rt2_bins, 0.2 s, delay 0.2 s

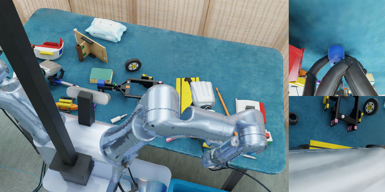R 345 -266 152, 29 61 -74, 81 26 52, 105, tips -15 69 138, -23 160 143, -25 80 84, -39 82 69, -57 80 62. L 366 331 8, -3 -45 -89, 100 -8 0, 23, tips 25 94 113, 55 113 138, 46 80 85, 53 84 62, 67 80 48. Camera -353 -277 1058, 57 15 -80, 27 -96 1

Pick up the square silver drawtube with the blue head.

0 128 128 128 128 128 128 0 128 128 128 128 128 128 128 128 128 128 128 128 128 128 128 128 128 132 128 128 128 255 128 128 128 128 128 128 128 128 128 128 128 128 128 128 128
